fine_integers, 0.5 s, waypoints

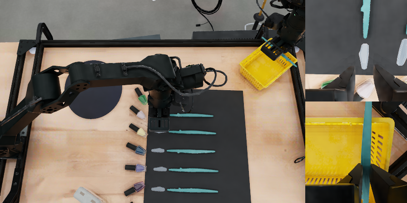R 304 -364 68, -3 -2 -100, 65 -76 -1, 6. L 115 21 45, -2 2 -100, -100 2 2, 18. Camera -192 23 887, 37 2 -93, 1 -100 -2
30428,-36410,6772,29425,10854,-558,643,11473,2098,4513,-21991,22375,453,1769

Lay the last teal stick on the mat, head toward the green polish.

30483,-36451,8452,29428,10832,-580,190,12508,3870,6080,-21967,22400,453,1766
